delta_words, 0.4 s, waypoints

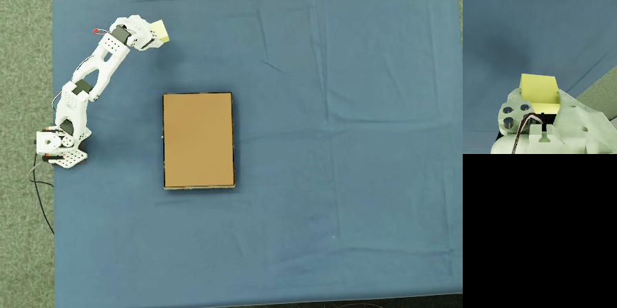R -146 1138 370, 26 90 35, -57 -15 81, 35. Camera 1209, 3 100 8, 100 -3 0

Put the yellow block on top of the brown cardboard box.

R right 81 up 10 near 129 tipnear 5 cw 17 tipright 3 close 13
